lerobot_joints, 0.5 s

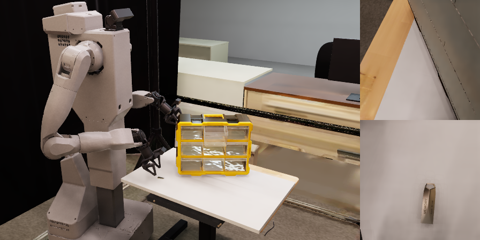R joints 14 -24 44 112 -54 -38 -56, 324 -33 47, 48 6 -88, 10 -99 -2, 89. L joints -38 4 3 -137 6 46 -2, 368 242 239, 80 1 -60, 1 -100 0, 89. Camera 1031 -1669 988, -31 89 -34, 94 33 0
{"right_j1.pos": 13.8, "right_j2.pos": -24.2, "right_j3.pos": 43.6, "right_j4.pos": 112.0, "right_j5.pos": -54.5, "right_j6.pos": -37.9, "right_j7.pos": -55.8, "right_grip.pos": 99, "left_j1.pos": -38.4, "left_j2.pos": 3.6, "left_j3.pos": 3.5, "left_j4.pos": -136.9, "left_j5.pos": 5.5, "left_j6.pos": 45.8, "left_j7.pos": -1.7, "left_grip.pos": 99}

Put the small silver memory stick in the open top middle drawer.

{"right_j1.pos": 14.0, "right_j2.pos": -22.9, "right_j3.pos": 42.6, "right_j4.pos": 110.4, "right_j5.pos": -53.5, "right_j6.pos": -38.3, "right_j7.pos": -55.2, "right_grip.pos": 43, "left_j1.pos": -38.4, "left_j2.pos": 3.6, "left_j3.pos": 3.5, "left_j4.pos": -136.9, "left_j5.pos": 5.5, "left_j6.pos": 45.8, "left_j7.pos": -1.7, "left_grip.pos": 99}
